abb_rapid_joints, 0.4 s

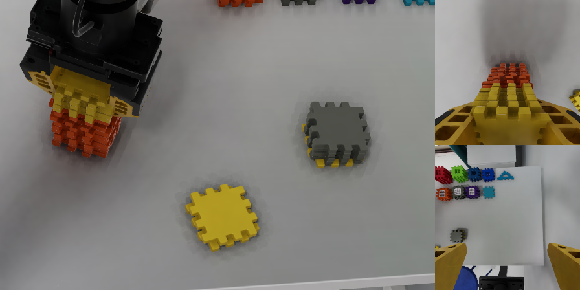R joints -12 77 98 -84 -6 -10, 276 -352 301, 46 1 -89, 0 -100 -2, 94. L joints -37 102 71 -59 0 -12, 253 121 60, 1 -1 -100, -42 -91 0, 44. Camera -247 215 721, 54 -24 -81, -15 -97 19
T_ROB_R: MoveAbsJ [-12.2,77.4,98.3,-84.3,-6.0,-10.4], vmax, fine, tool0;
T_ROB_R: g_MoveTo 93.9;
T_ROB_L: MoveAbsJ [-36.7,101.6,70.6,-58.9,0.4,-12.1], vmax, fine, tool0;
T_ROB_L: g_MoveTo 43.7;

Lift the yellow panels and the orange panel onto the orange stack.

T_ROB_R: g_MoveTo 94.0;
T_ROB_L: MoveAbsJ [-36.7,101.6,70.6,-58.8,0.4,-11.9], vmax, fine, tool0;
T_ROB_L: g_MoveTo 55.6;
